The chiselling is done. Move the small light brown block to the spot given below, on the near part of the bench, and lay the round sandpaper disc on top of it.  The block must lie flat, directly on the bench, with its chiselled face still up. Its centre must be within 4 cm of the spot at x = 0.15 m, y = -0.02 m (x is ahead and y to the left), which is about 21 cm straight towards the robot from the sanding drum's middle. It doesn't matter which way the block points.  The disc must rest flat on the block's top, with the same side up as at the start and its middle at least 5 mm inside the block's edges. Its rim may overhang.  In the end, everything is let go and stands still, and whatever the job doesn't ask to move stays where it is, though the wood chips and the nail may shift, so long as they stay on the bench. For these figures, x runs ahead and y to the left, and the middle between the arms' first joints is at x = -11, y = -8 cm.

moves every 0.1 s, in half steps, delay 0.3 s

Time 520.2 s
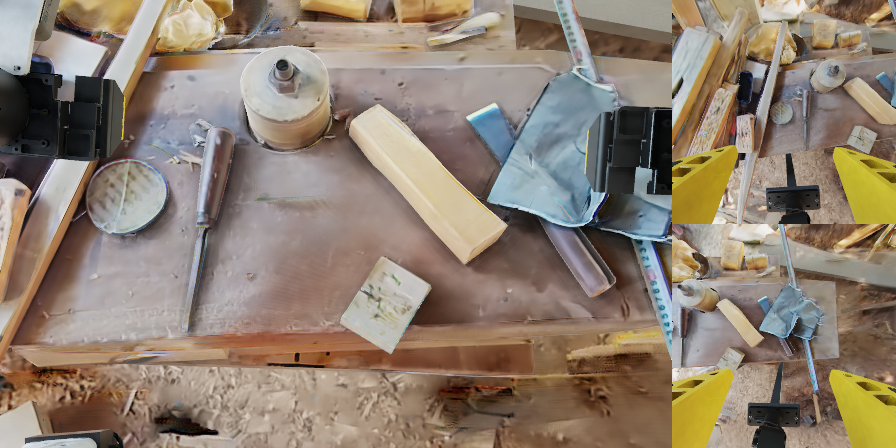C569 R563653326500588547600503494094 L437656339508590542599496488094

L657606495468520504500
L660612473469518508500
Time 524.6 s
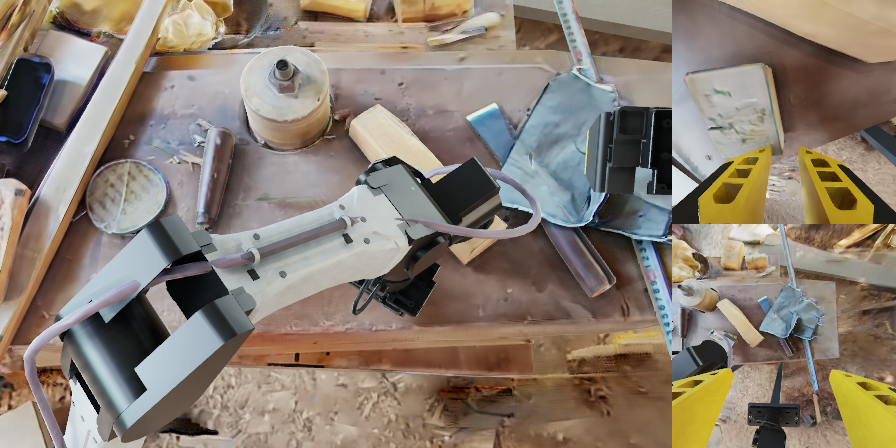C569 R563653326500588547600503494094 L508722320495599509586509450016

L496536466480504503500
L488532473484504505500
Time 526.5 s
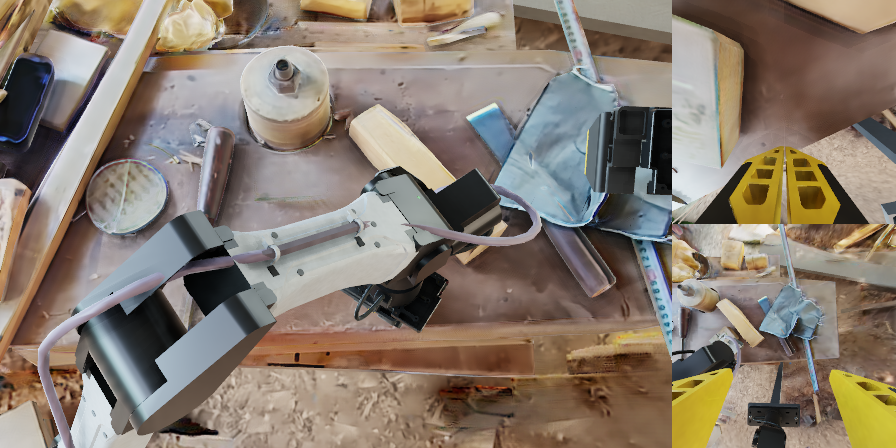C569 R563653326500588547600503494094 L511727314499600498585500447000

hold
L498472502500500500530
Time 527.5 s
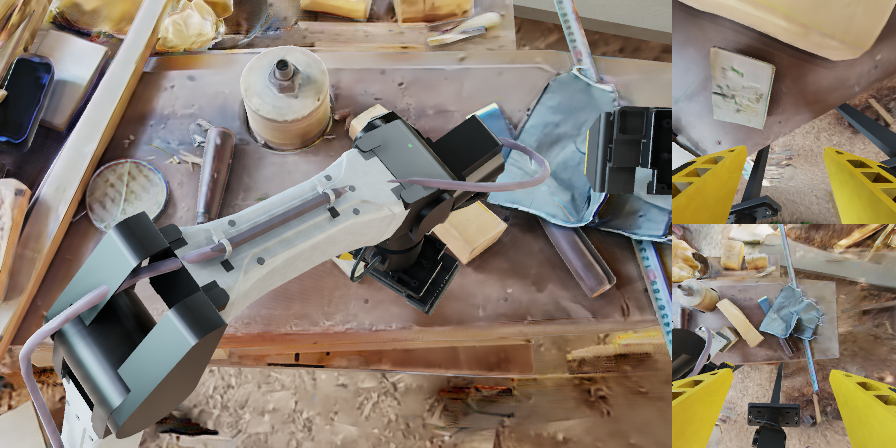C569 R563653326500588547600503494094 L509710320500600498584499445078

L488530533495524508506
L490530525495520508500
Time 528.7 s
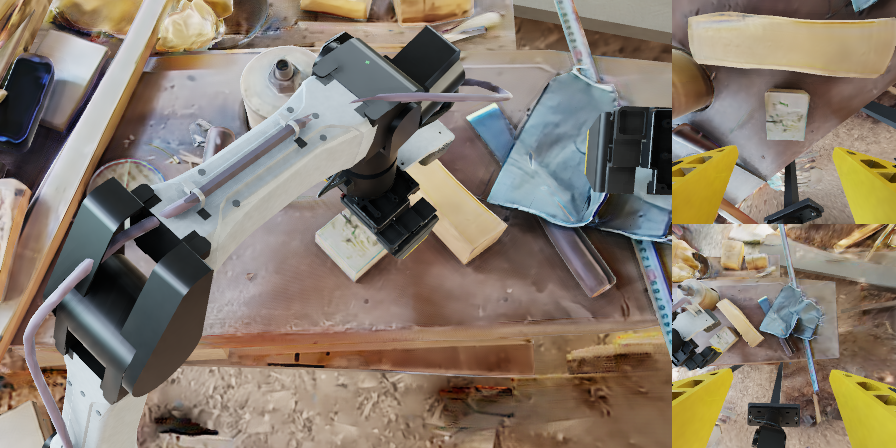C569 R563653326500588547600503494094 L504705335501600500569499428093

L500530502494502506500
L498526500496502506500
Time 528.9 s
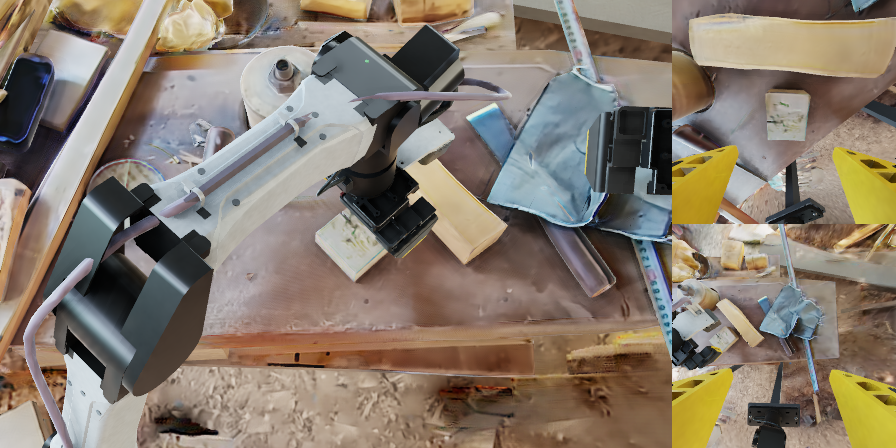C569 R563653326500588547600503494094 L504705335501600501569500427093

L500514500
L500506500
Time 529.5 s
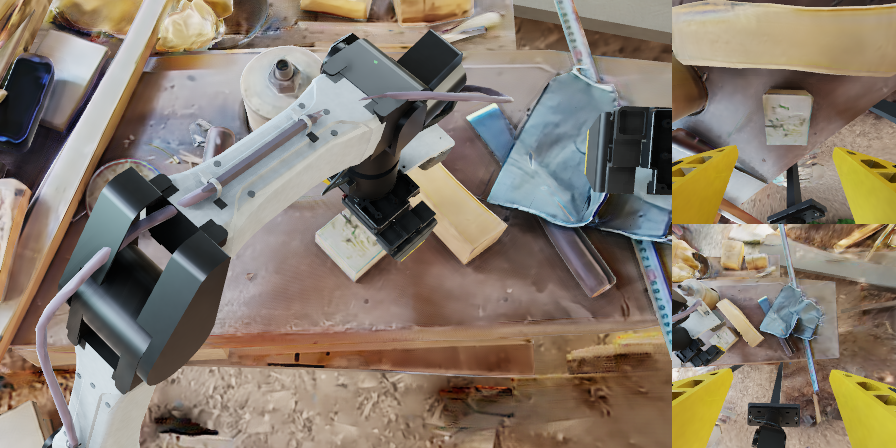C569 R563653326500588547600503494094 L504709335499600498568499427093

L502548494
L499566490
L491572481494500506500
L491564483494500506500
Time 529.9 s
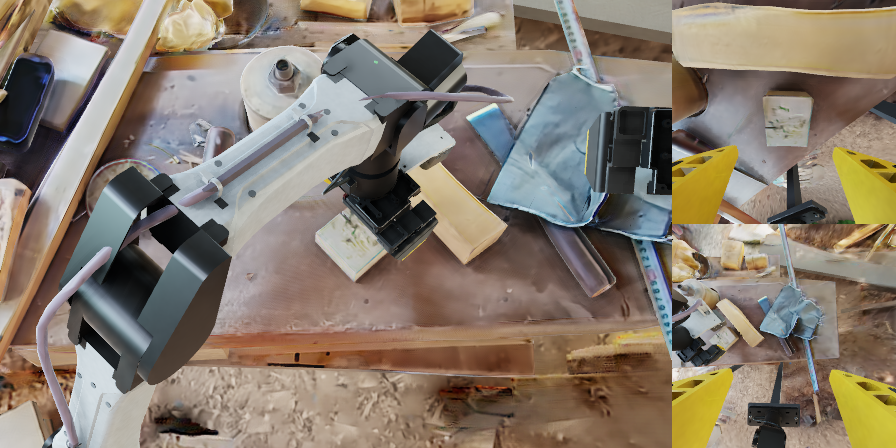C569 R563653326500588547600503494094 L505710336500600499568499427093

L491544485
L491536485
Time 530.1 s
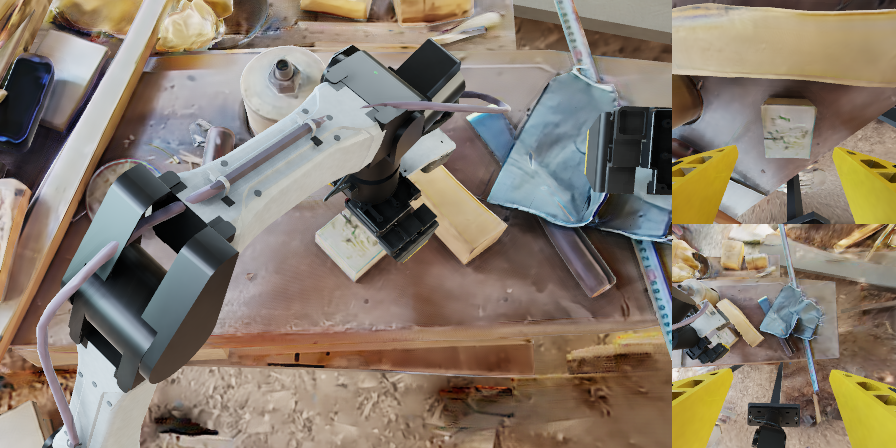C569 R563653326500588547600503494094 L505715336500600500568499427093

L493534485
L493536485
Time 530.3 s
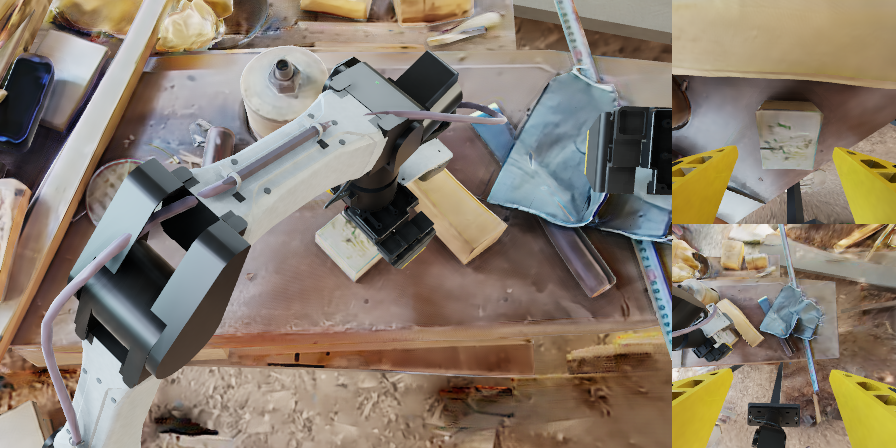C569 R563653326500588547600503494094 L504719336499600499568499427093

L493536485
L493534485
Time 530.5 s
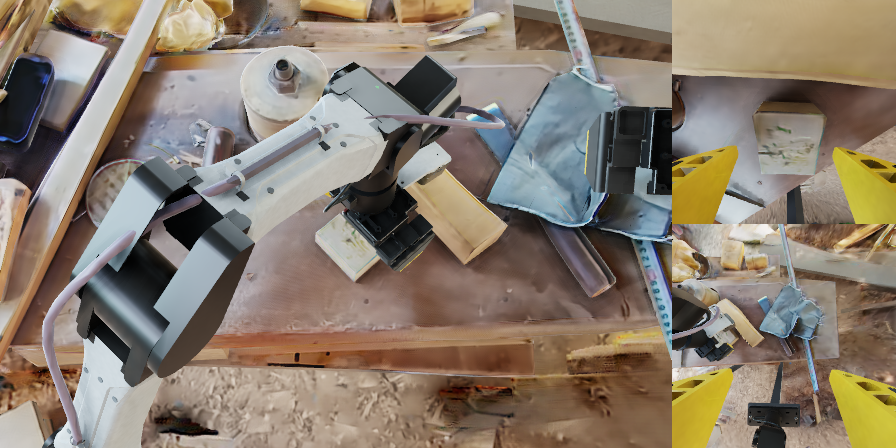C569 R563653326500588547600503494094 L504720336500600499568499427093

L493532485
L493532485
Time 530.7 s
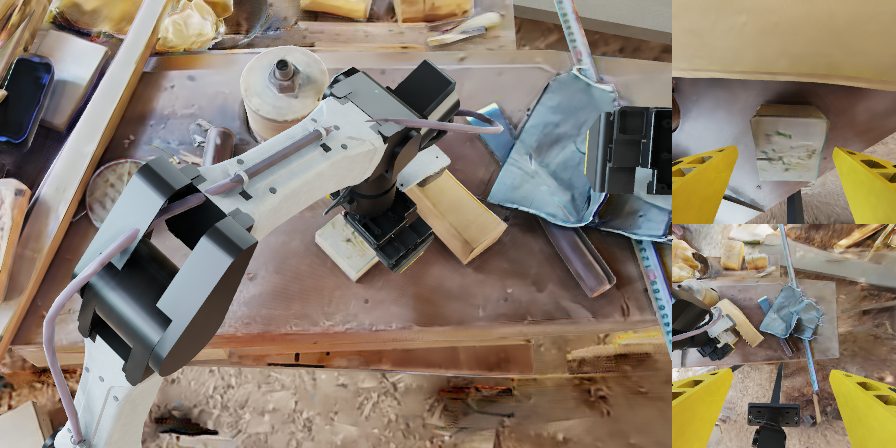C569 R563653326500588547600503494094 L504722336500600499568499427093

L491528485
L491522485496500504460
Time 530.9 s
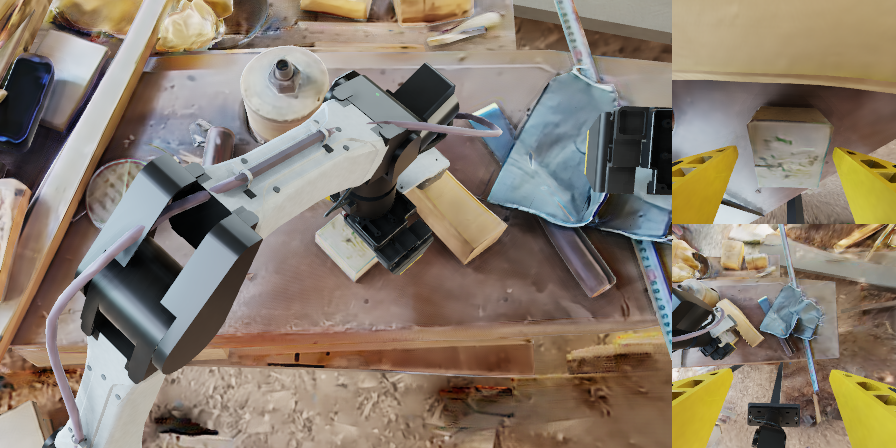C569 R563653326500588547600503494094 L505724336500600499568499427093

L493516485498500502460
L493514485498500502460
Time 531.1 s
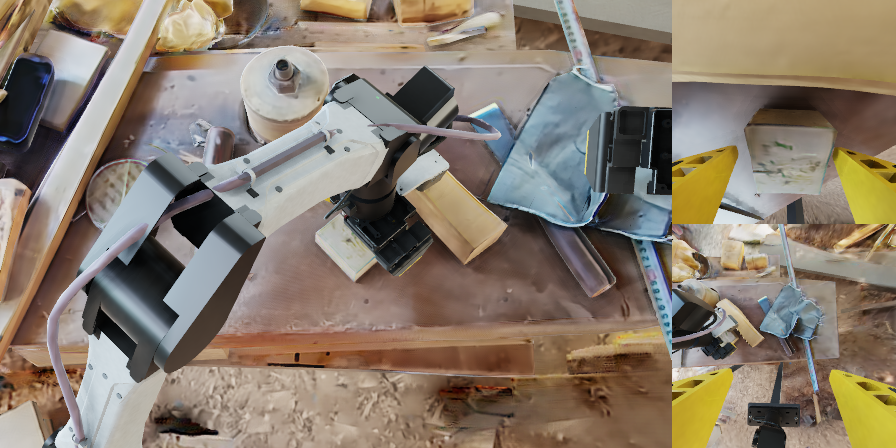C569 R563653326500588547600503494094 L505725336500600499568499427093

L493514485498500502460
L493514487498500502460
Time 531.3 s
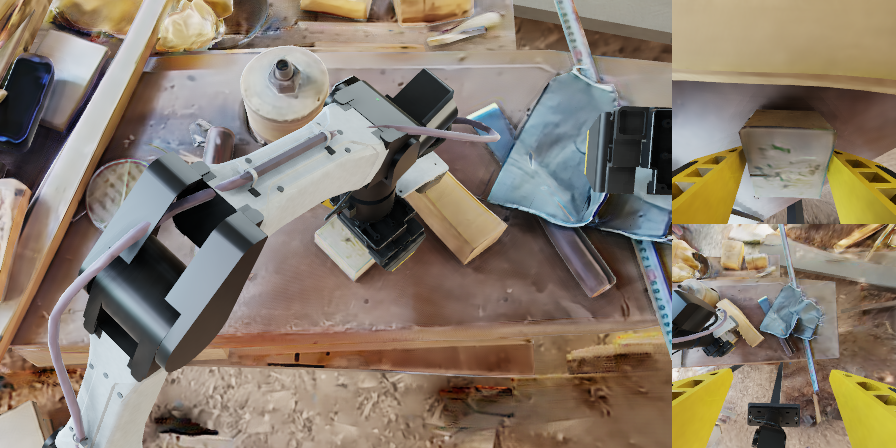C569 R563653326500588547600503494094 L504726336500600498568499427070

L491514487498500504460
L491514487
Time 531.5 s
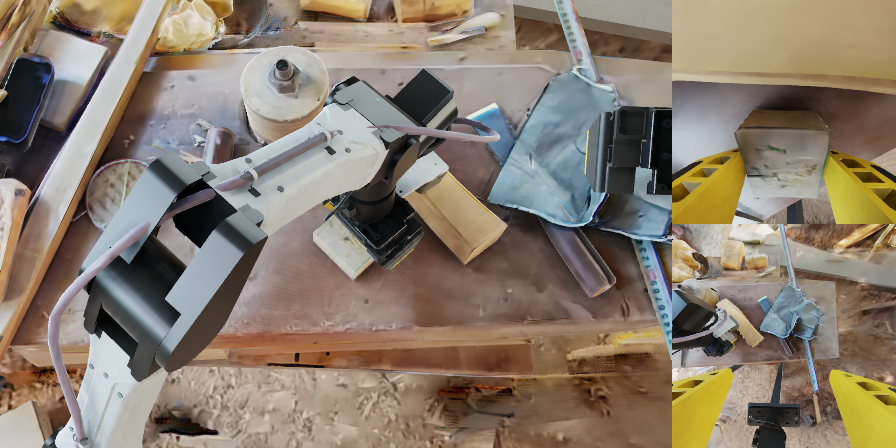C569 R563653326500588547600503494094 L504726336500600498568499427067

L491514487
L491514487
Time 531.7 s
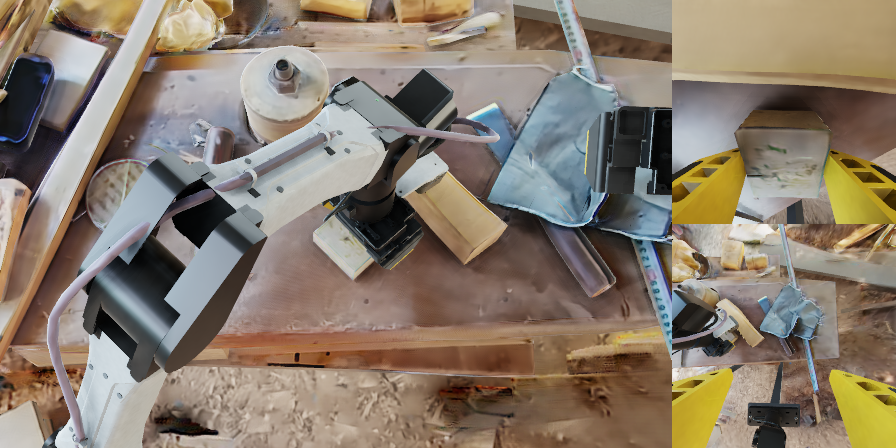C569 R563653326500588547600503494094 L504726336500600498568499427067

L491514487
L491514487
L491514487
L491514487
L491514487
L489482487
L487448485
L468430476498510502490
L461414479504522494490
L450420474511534489490
L430440465509540493490
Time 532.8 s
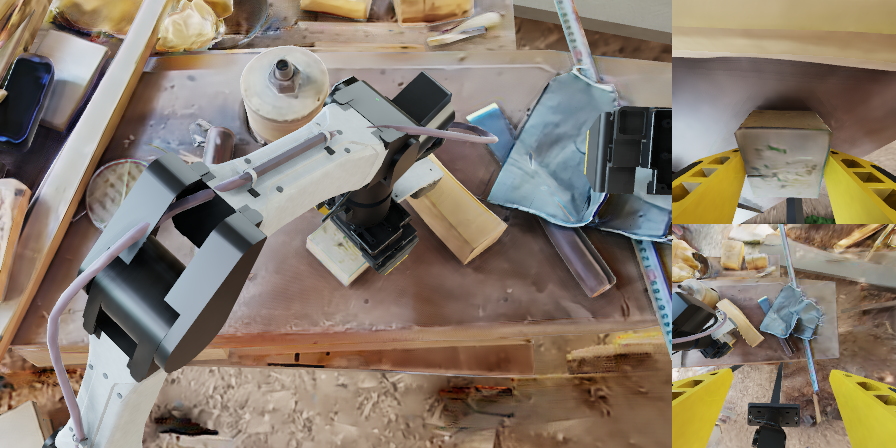C569 R563653326500588547600503494094 L502725333496600494568499426067

L436466465504536496490
L456496477504530496490
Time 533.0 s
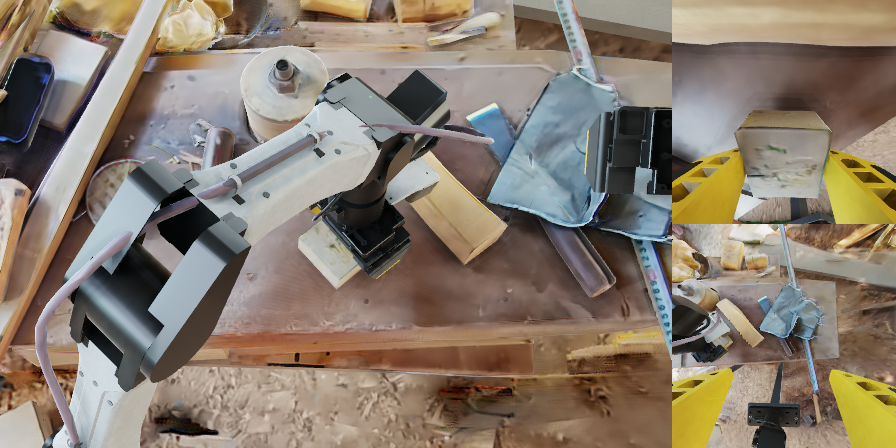C569 R563653326500588547600503494094 L499720331496600495563498423067

L469512486504522496490
L473518488504518496490
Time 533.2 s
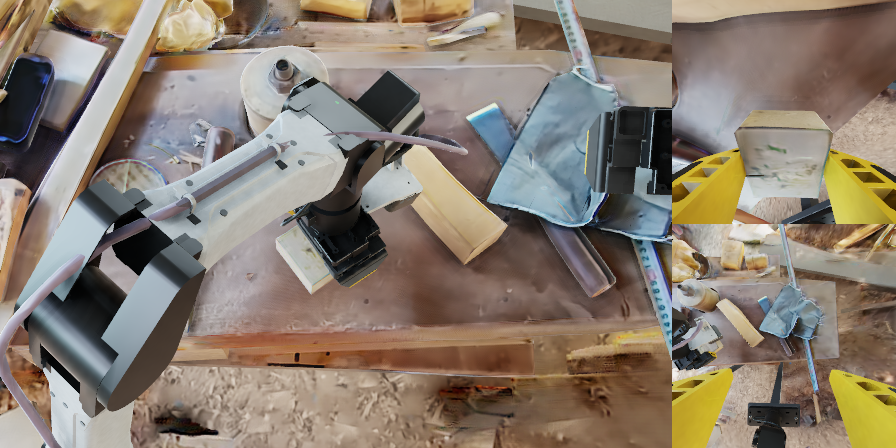C569 R563653326500588547600503494094 L493716327497600495556498417067

L477512488504514496490
L484498495506510496490
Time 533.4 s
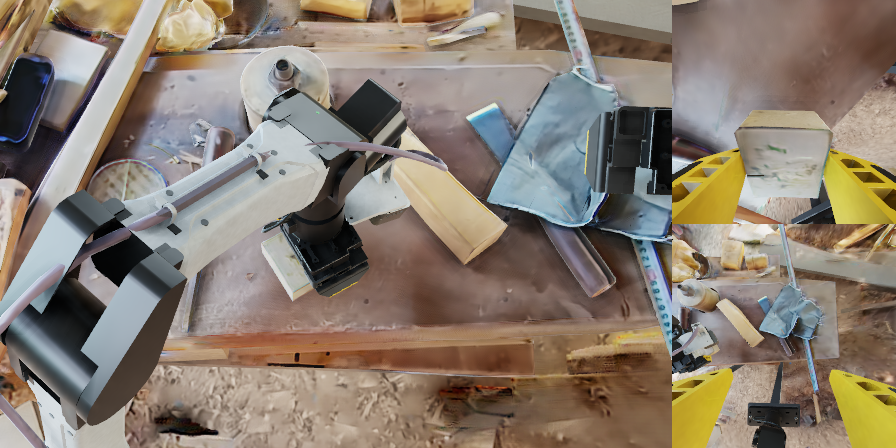C569 R563653326500588547600503494094 L490718326497600496550498414067

L492494499506506494490
L498494504506502494490
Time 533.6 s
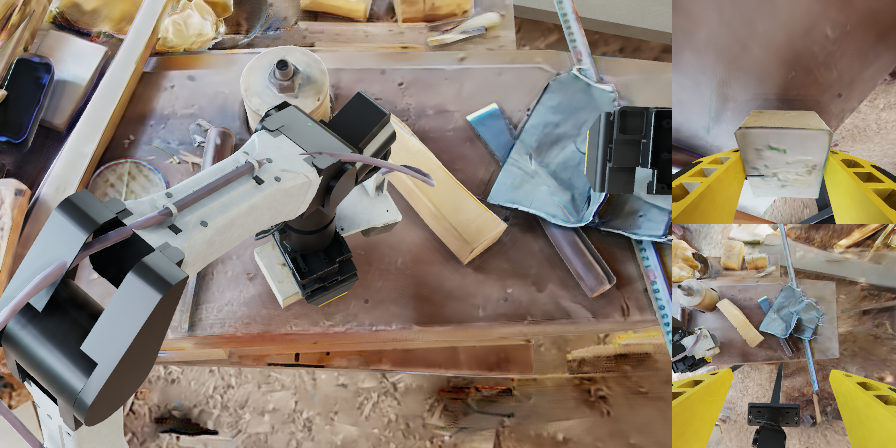C569 R563653326500588547600503494094 L488721324496600495547497412067

L496498502506500496490
L496500502506500496490
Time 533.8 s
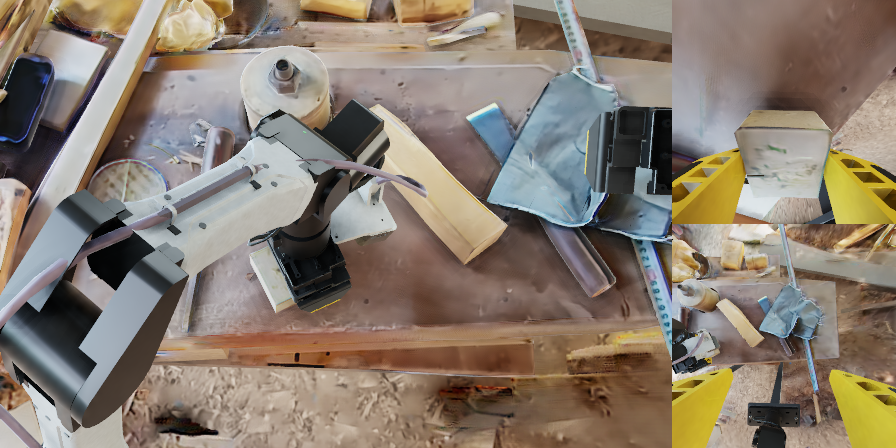C569 R563653326500588547600503494094 L487723323496600495544497410067

L496504500
L496504500
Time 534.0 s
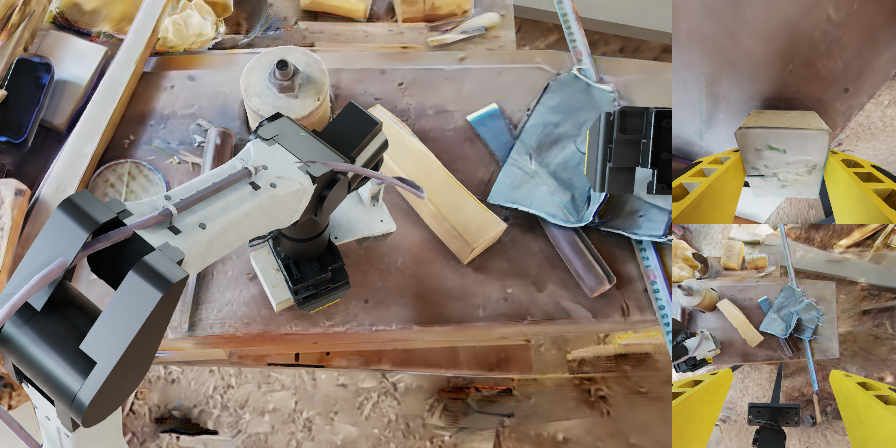C569 R563653326500588547600503494094 L487724324497600495544497410067

L496502500
L494498498
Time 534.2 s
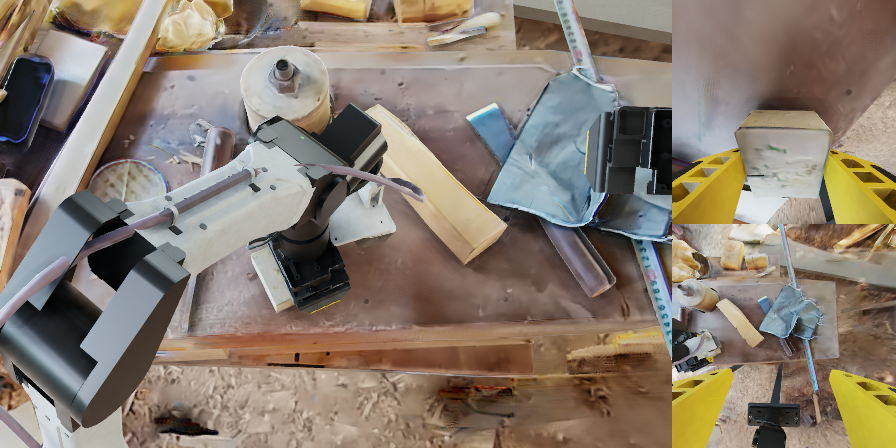C569 R563653326500588547600503494094 L487725324497600496544498410067

L494496498
L494496498
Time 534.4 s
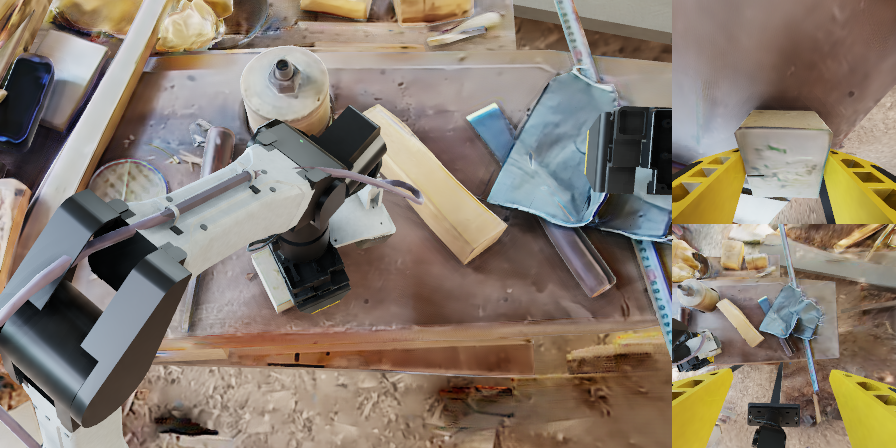C569 R563653326500588547600503494094 L487726324498600497543498410067

L494496498
L494496498
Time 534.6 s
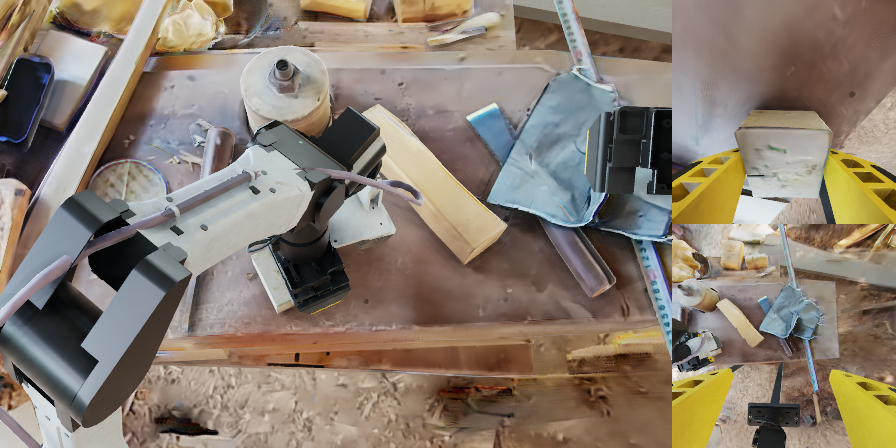C569 R563653326500588547600503494094 L487726324498600497543498410067

L496496498
L496496498
L496496500
L498496500
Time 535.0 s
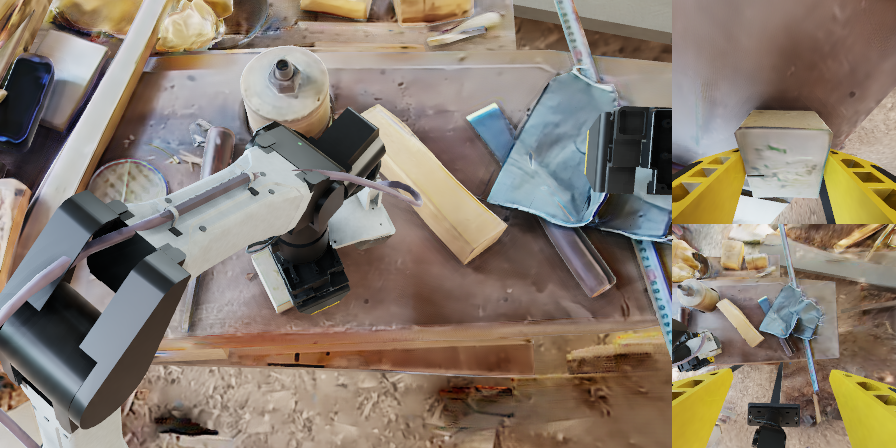C569 R563653326500588547600503494094 L487726324498600498543499410067

L498496502
L500496502
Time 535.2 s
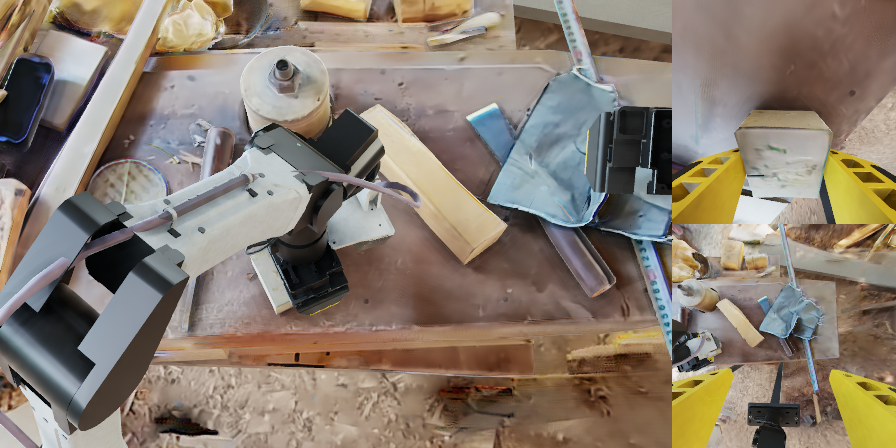C569 R563653326500588547600503494094 L487726324498600498543499410067

L500496502
L500496502
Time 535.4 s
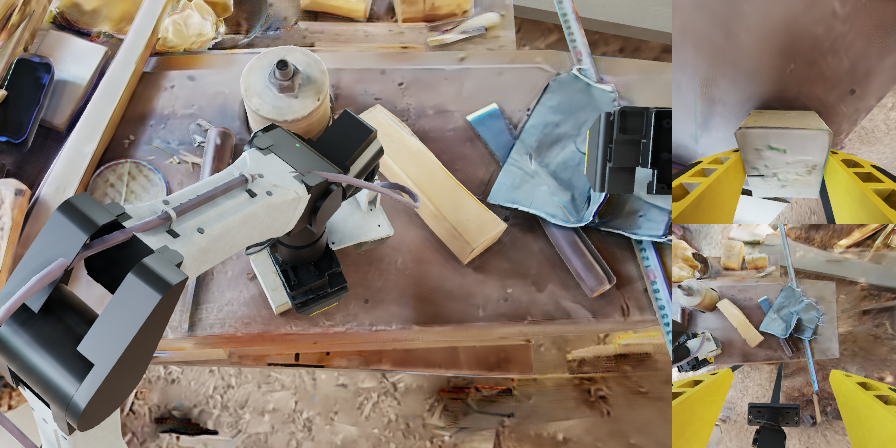C569 R563653326500588547600503494094 L486726324498600498543499410067

L502496500
L502496500
L502496500
hold
L502498500500500500524
L502500500500500500524
L502500502500500500520
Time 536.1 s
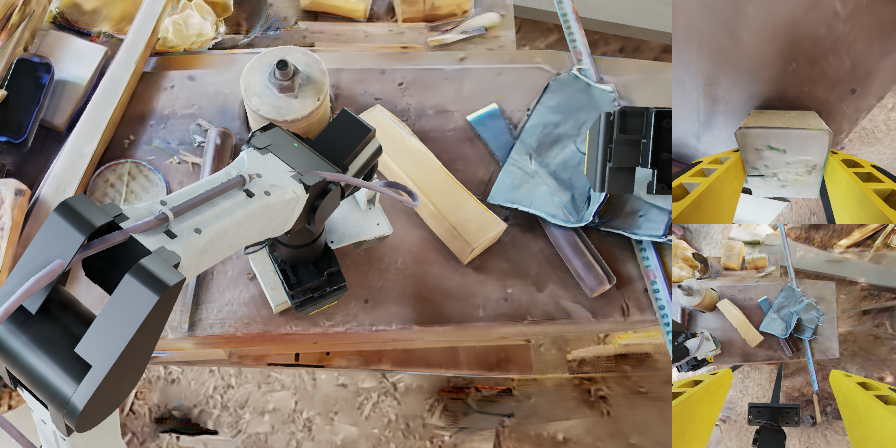C569 R563653326500588547600503494094 L486725324498600498544499410067

hold
hold
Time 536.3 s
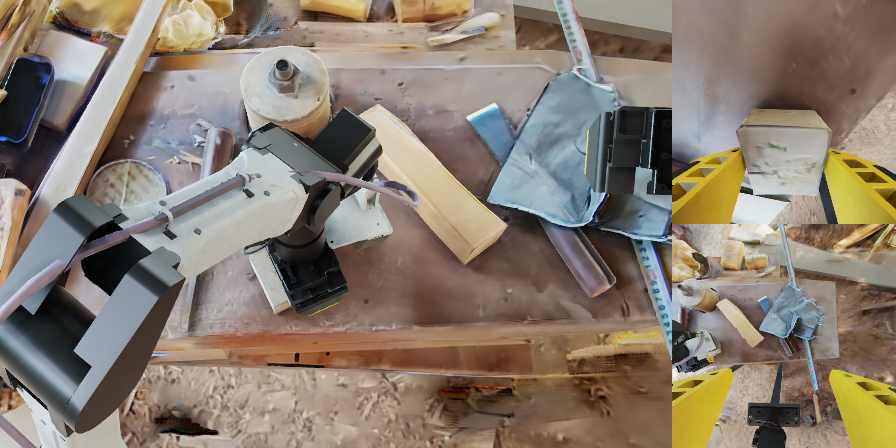C569 R563653326500588547600503494094 L486725324498600498544499410079

hold
hold
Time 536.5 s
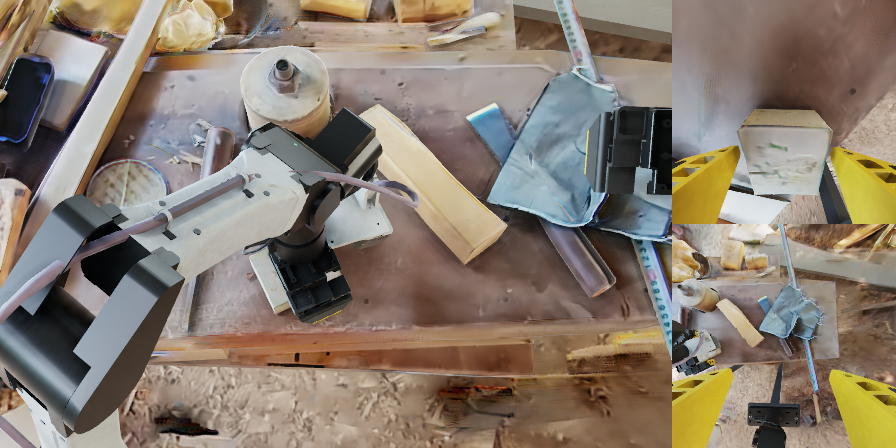C569 R563653326500588547600503494094 L486725324498600498544499410089

L502452502
L502404502
L511412513506500494500
L519446521511500491500
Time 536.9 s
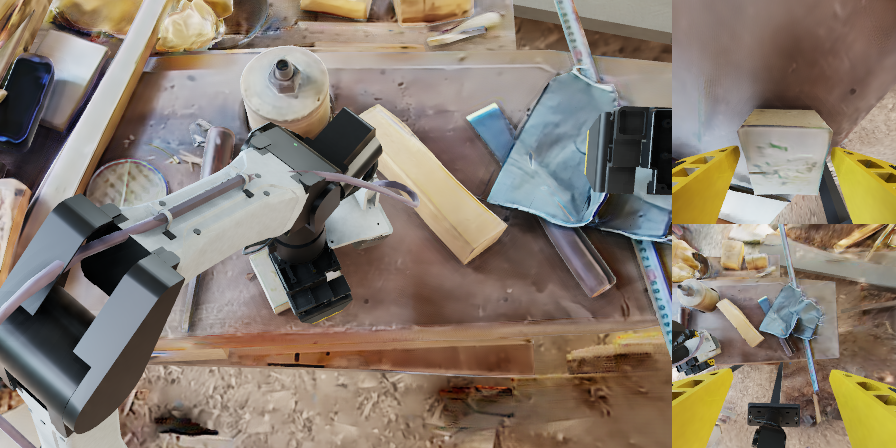C569 R563653326500588547600503494094 L486725323497600497544498410090

L509484511
hold
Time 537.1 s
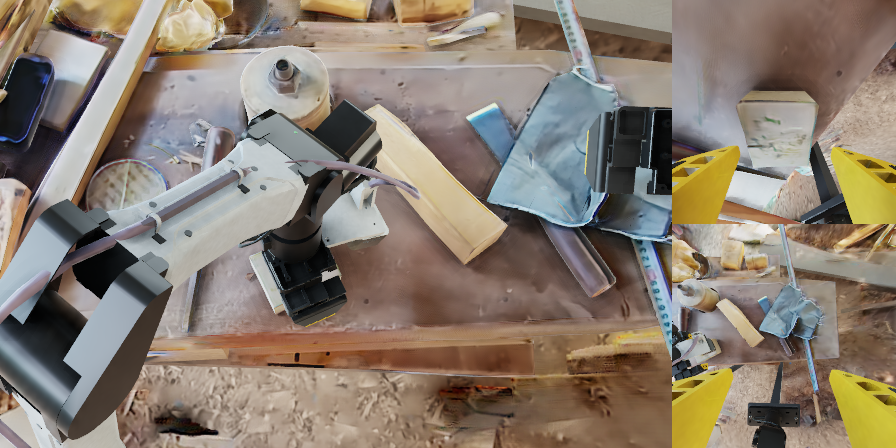C569 R563653326500588547600503494094 L485718322496600495544497410090

L504500504
L504500504
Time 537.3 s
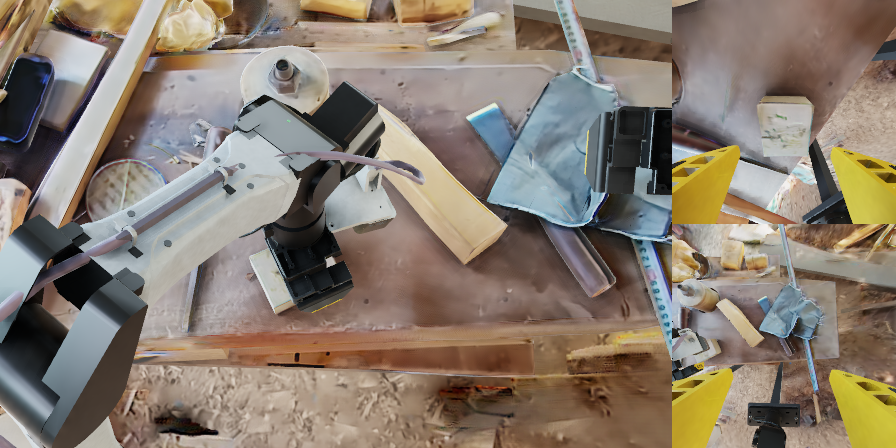C569 R563653326500588547600503494094 L486713324498600498544499410090

L504500504
L504502502
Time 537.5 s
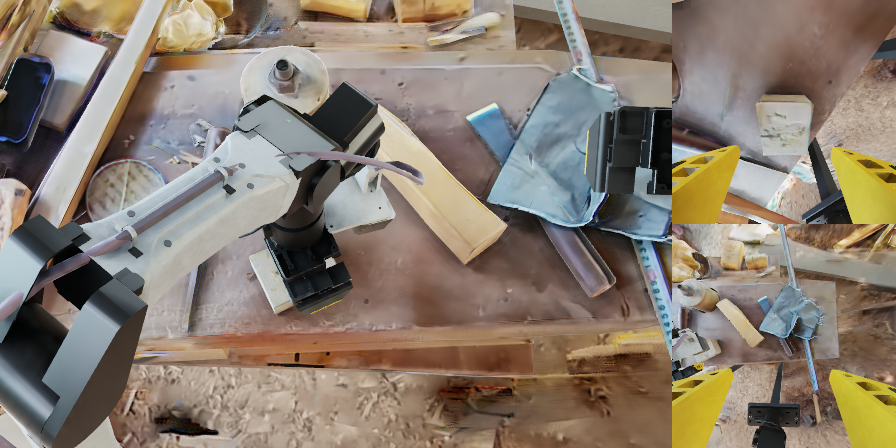C569 R563653326500588547600503494094 L486713324498600498544499410090

L502504502
L500506498
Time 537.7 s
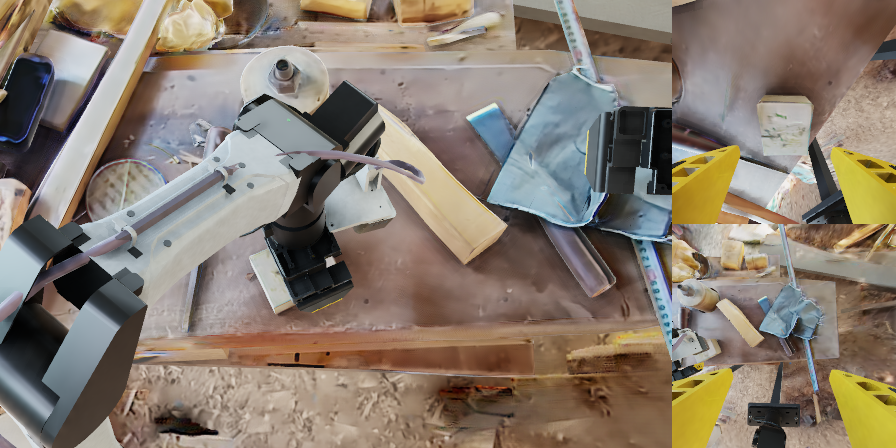C569 R563653326500588547600503494094 L486713324498600498544499410090

L500506498
L500504500
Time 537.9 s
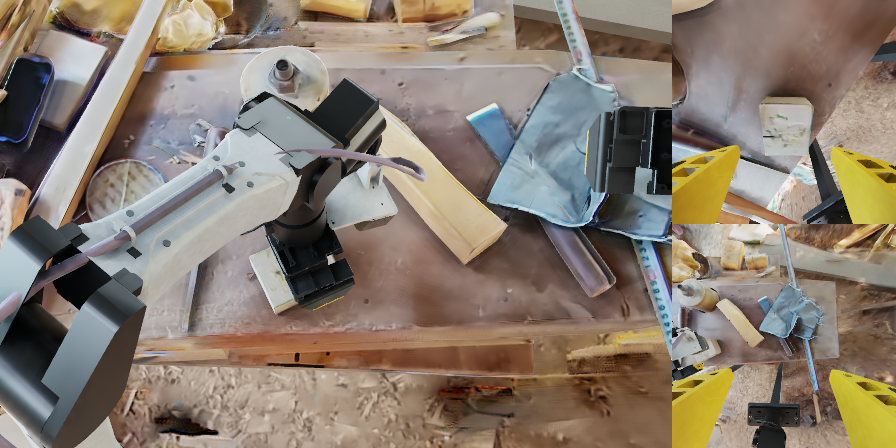C569 R563653326500588547600503494094 L487712324499600499544500410090

hold
hold
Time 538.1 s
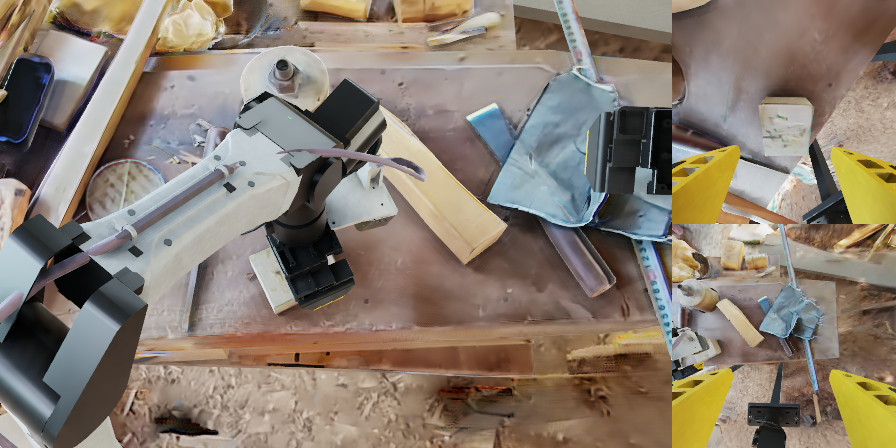C569 R563653326500588547600503494094 L487713324499600499544499410090

hold
hold
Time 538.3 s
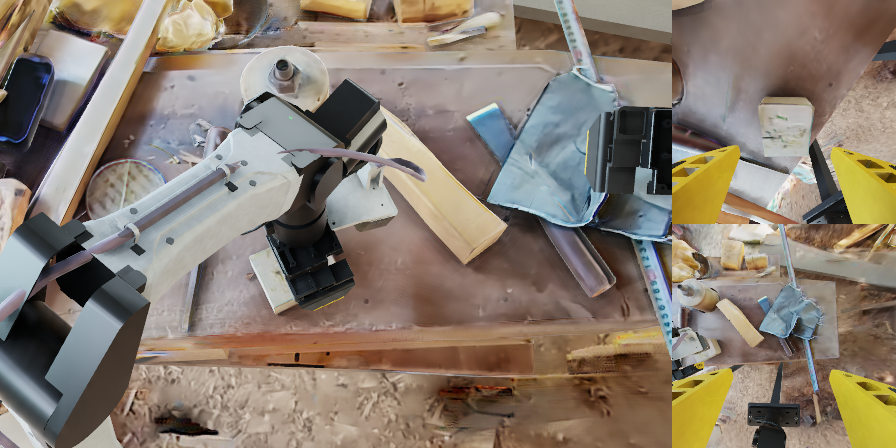C569 R563653326500588547600503494094 L487713324498600498544499410090

L469496508508498505489
L441492516517496509489
L439492512515496509494
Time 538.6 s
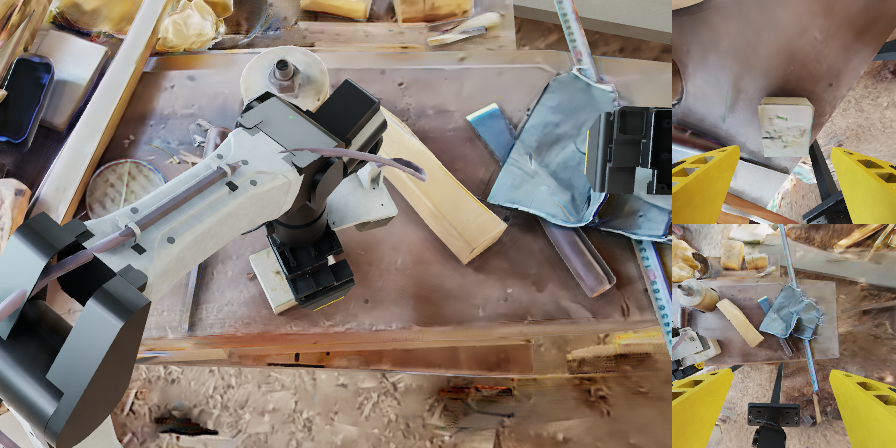C569 R563653326500588547600503494094 L487713324498600498544499410090

L429488513521496510484
L423490516525496510484
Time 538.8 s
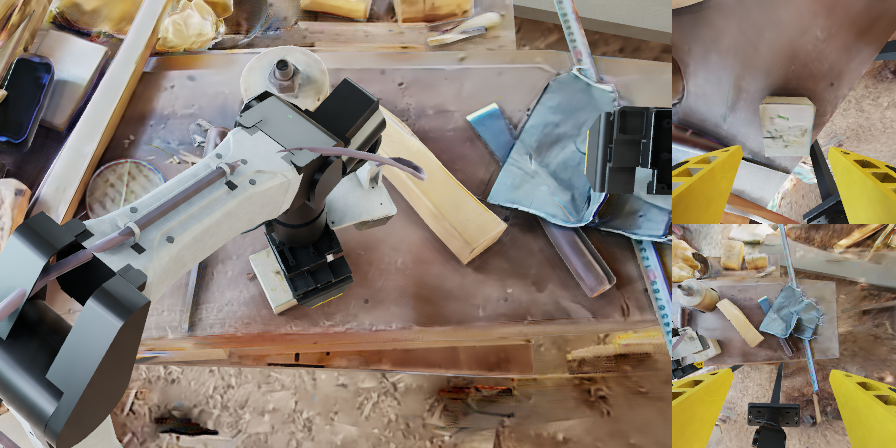C569 R563653326500588547600503494094 L485713325497600499544500410082

L409492517527496514493
L405492517527496516484
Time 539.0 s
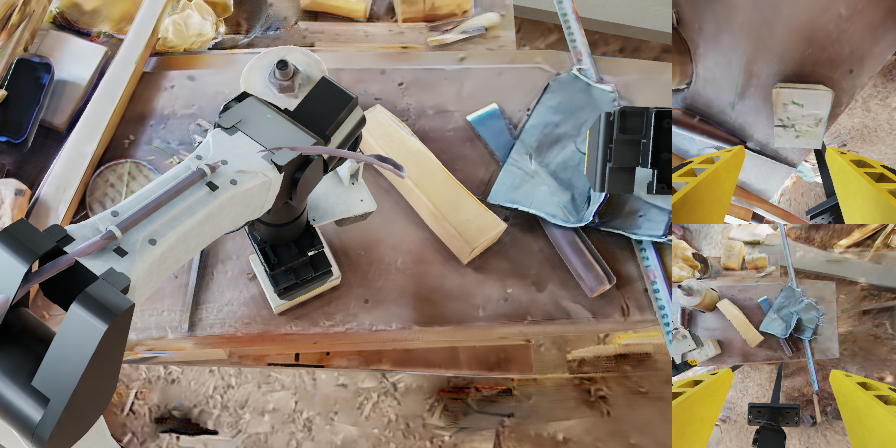C569 R563653326500588547600503494094 L480713327495600502546505411075

L403494517527496518484
L403496517527496518492
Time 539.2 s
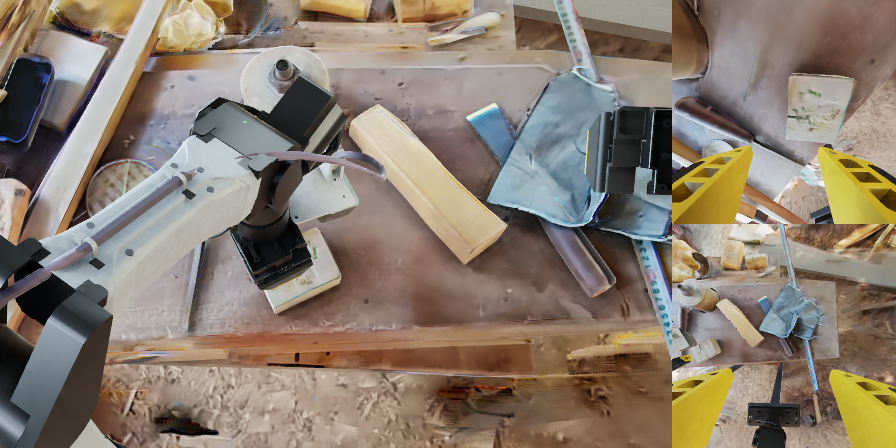C569 R563653326500588547600503494094 L474712329493599509548511413064

L403500515527496520484
L403502515527498520484
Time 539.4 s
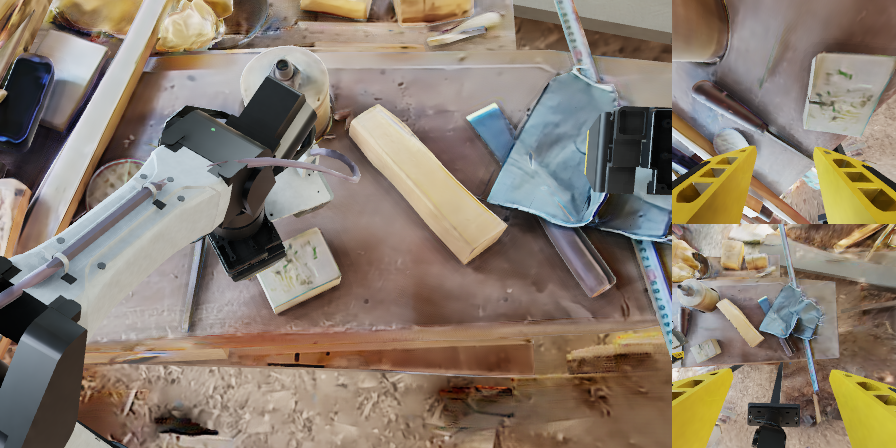C569 R563653326500588547600503494094 L467712331489598515549519415052

L407504511525498520492
L417520506519498517493
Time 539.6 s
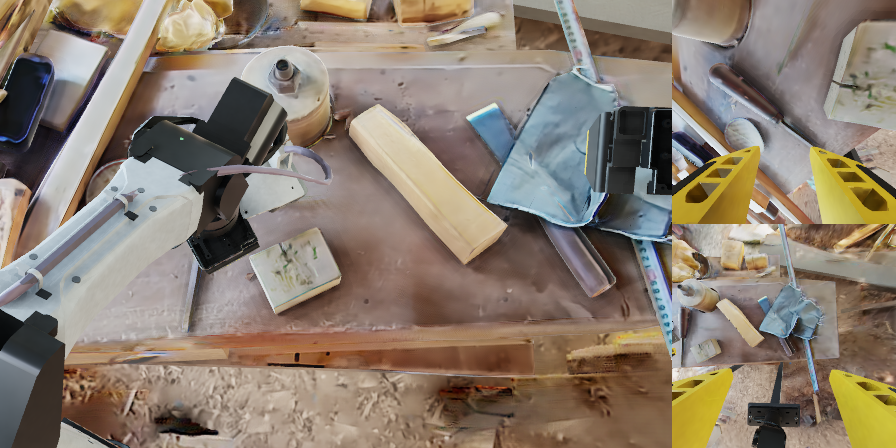C569 R563653326500588547600503494094 L460712333486596522550527418044

L434534501513500515494
L446542494507502513500
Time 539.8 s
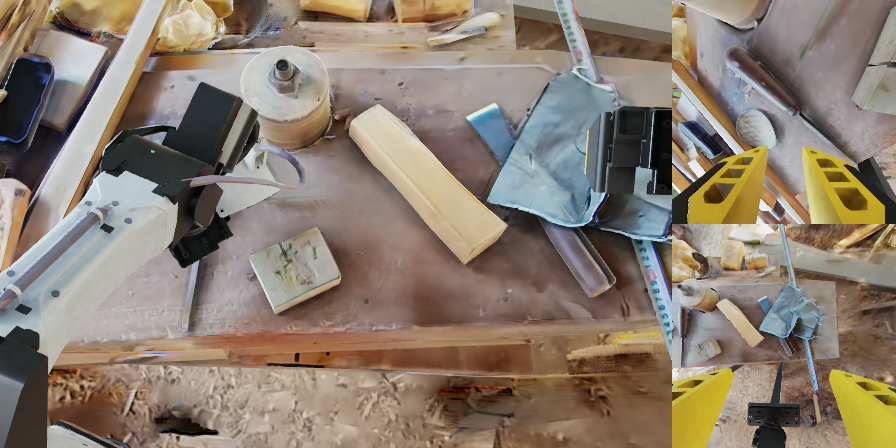C569 R563653326500588547600503494094 L453712336482594529551535421033

L463528489503502510500
L475528488501502508500
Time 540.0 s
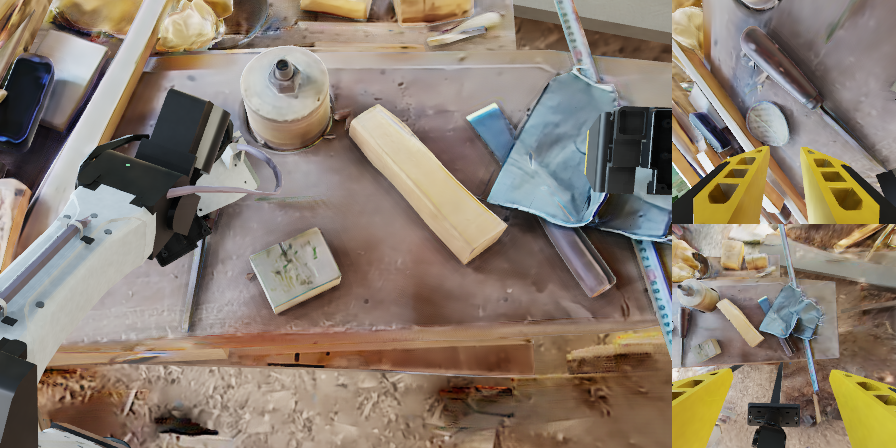C569 R563653326500588547600503494094 L447714338478591535551541424028

L483530491
L485536487
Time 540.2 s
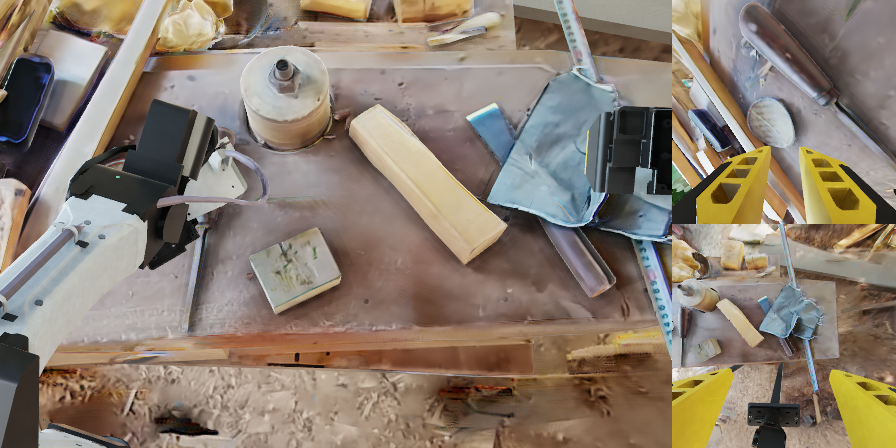C569 R563653326500588547600503494094 L444717339476590537550544425027

L485538483496500504500
L485536483496500504500
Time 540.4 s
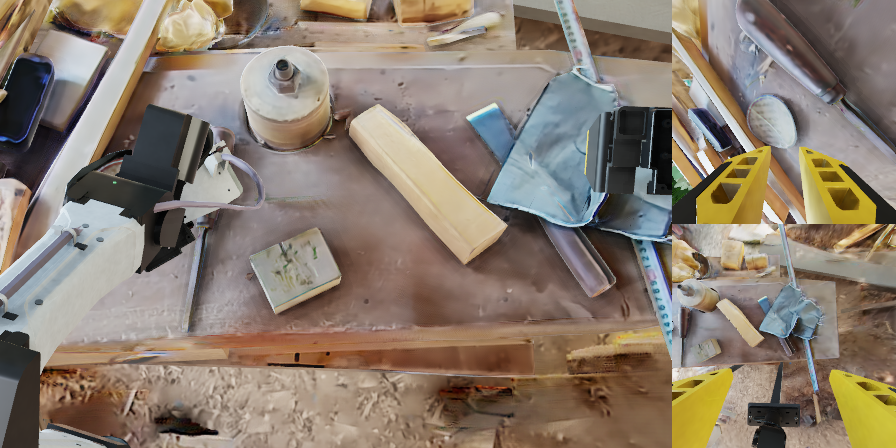C569 R563653326500588547600503494094 L443718339476589539549546426027

L487532485
L487532485
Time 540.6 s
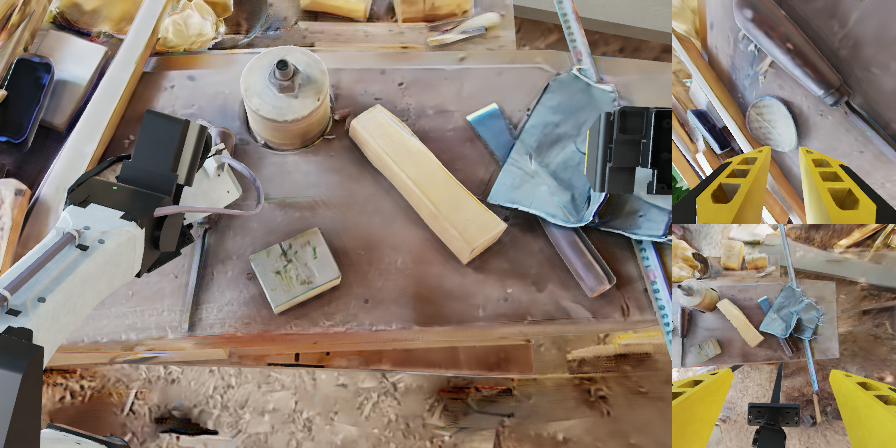C569 R563653326500588547600503494094 L442720339475589539549546426027

L487532485
L489528483
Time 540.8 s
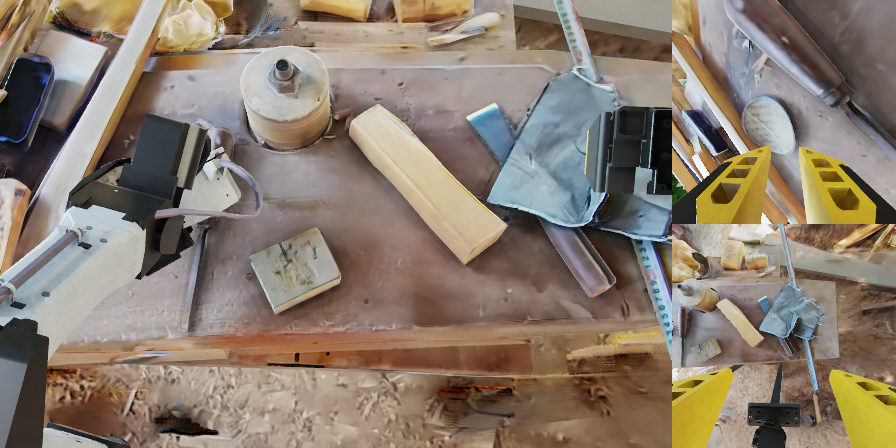C569 R563653326500588547600503494094 L442721339475589539548546426027

L491522483
L491516483
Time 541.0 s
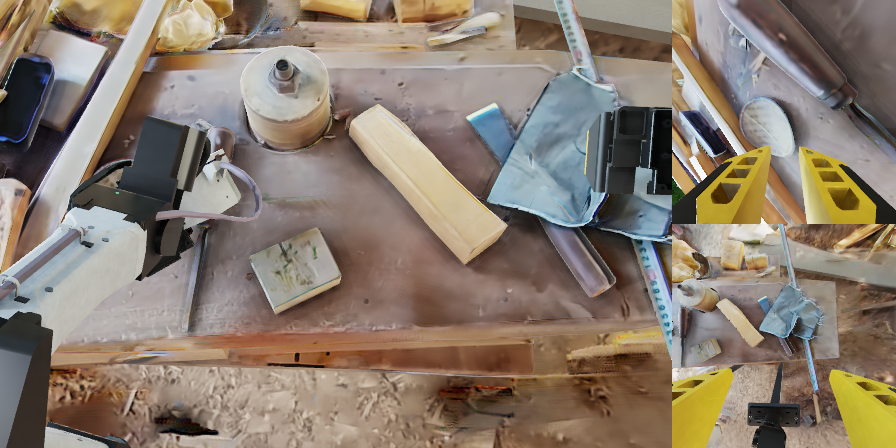C569 R563653326500588547600503494094 L441723340475588539548547426027

L491514485
L491514485
